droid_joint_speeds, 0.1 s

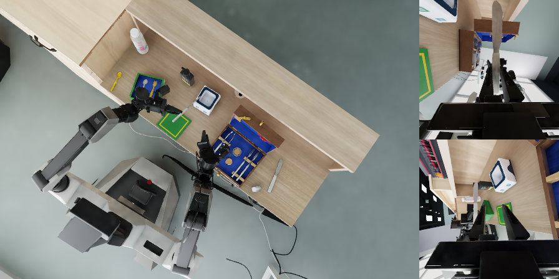R joints 18 128 -60 -50 13 66, 501 -136 168, 77 49 -41, -20 -43 -88, 33. L joints -19 156 -104 -46 -54 -85, 528 11 170, 29 -95 -8, 14 -4 99, 15. Camera 355 -239 1499, 10 6 -99, 51 -86 0

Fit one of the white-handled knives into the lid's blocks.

[0.25, 0.61, -0.47, -1.01, 0.27, 1.06, 0.68, 0.00, 0.00, 0.00, 0.00, 0.00, 0.00, 1.00]
